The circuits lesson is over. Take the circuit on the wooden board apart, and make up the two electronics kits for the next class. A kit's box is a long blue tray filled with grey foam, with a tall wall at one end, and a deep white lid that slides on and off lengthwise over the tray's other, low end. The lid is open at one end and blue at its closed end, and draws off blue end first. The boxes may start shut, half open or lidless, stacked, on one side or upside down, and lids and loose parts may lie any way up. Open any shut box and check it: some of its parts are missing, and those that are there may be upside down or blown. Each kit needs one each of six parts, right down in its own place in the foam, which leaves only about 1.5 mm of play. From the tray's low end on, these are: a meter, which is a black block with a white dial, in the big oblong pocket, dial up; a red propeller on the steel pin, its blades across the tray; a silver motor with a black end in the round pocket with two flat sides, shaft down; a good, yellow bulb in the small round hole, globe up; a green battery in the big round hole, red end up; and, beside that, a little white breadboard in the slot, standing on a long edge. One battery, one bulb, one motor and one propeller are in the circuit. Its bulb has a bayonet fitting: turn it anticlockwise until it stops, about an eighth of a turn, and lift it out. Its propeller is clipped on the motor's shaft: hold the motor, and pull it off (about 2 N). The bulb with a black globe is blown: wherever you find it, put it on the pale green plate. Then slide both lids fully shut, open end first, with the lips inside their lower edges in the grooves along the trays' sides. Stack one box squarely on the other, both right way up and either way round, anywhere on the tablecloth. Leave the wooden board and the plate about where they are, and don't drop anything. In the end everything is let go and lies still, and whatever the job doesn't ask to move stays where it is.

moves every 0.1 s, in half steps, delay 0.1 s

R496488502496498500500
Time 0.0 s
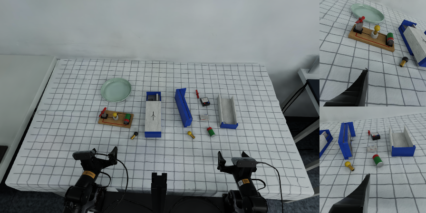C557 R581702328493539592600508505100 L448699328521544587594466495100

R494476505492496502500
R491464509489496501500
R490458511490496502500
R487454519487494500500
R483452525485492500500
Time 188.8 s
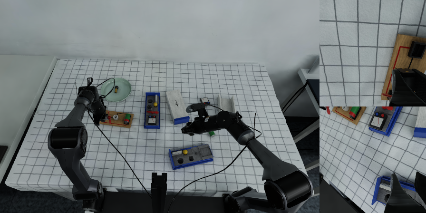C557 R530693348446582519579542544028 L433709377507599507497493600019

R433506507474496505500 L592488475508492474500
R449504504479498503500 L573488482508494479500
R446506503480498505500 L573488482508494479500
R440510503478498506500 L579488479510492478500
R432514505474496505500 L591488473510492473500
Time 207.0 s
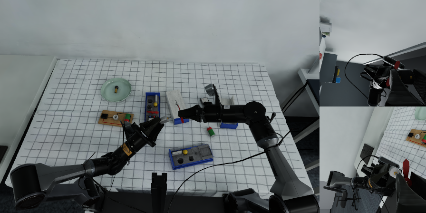C557 R520643339407533517537585537013 L500651337576467556454411510024

R529570515478538472500
R536580516483534468500
R545588517490528463500
R535566515494518472500
R541564512500512471500
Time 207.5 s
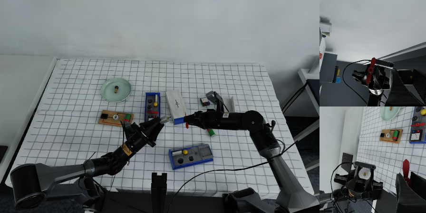C557 R527657341421553530559579517013 L500651337576467556454411510024

R548566509505508469500
R548564509508506470500
R555564510514502469500
R565564512520500467500
R558554511520498471500
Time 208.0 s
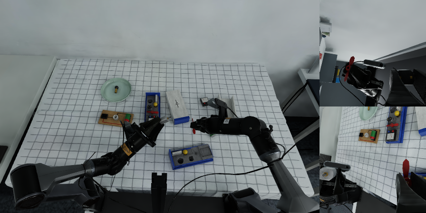C557 R535668342433566534573566517013 L500651337576467556454411510024

R561552509522496470500
R568554508525494469500
R557546509522494472500
R559546508525492473500
R568548508529490471500
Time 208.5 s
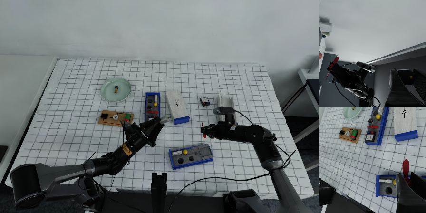C557 R547678342444572541583549528013 L500651337576467556454411510024

R552538507522492477500
R551536505527490477500
R558538506530490475500
R569544506536488472500
R569544506538486472500
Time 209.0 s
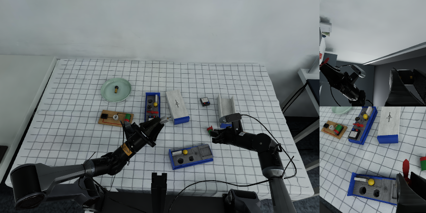C557 R559686342452572551586529541013 L500651337576467556454411510024

R560538505540484473500
R550536503538482473500
R529524500526486484500 L518508509505496515500
R510514498514492491500 L538514520509494529500
R499510498 L553516524513494542500
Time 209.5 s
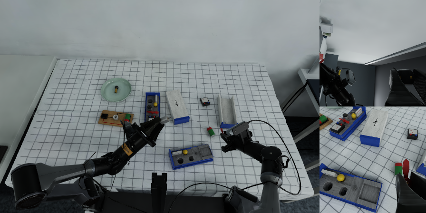C557 R571691344458564565585502553013 L502652338577471557460409507024

R498510496 L558516526515494546500
R498510496 L559516523517496547500
R498512496 L558516520517498547500
R498510496 L556516516517502547500
R499506498 L555518514517504547500
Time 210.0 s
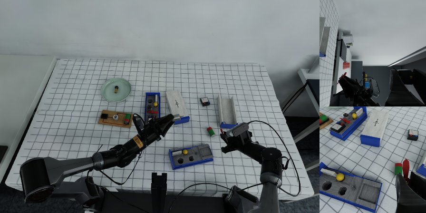C557 R571692343458564564585502553013 L513654343581488557487401498024

L553518511517506547500
L551520510519506546500
L549520506519508546500
L547522502518510544500
L544522500518514544500
